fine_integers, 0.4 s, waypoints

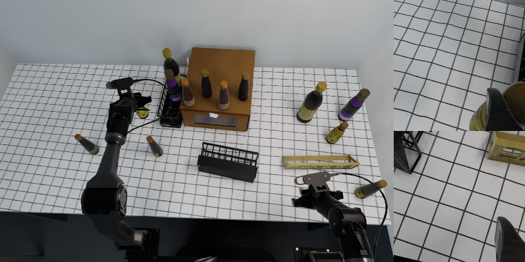R 205 -252 178, 49 14 -86, 26 -97 -1, 24. L 489 370 244, 71 19 -68, 26 -97 0, 25. Camera -6 2 1029, 42 13 -90, 11 -99 -10
20493,-25156,17817,-29262,-3846,-8092,2400,48948,37027,24445,-27614,-3620,-12033,2499

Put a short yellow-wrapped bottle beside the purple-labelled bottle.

20497,-25173,17822,-29265,-3851,-8091,2402,54890,29824,25542,-28951,1120,-13016,0
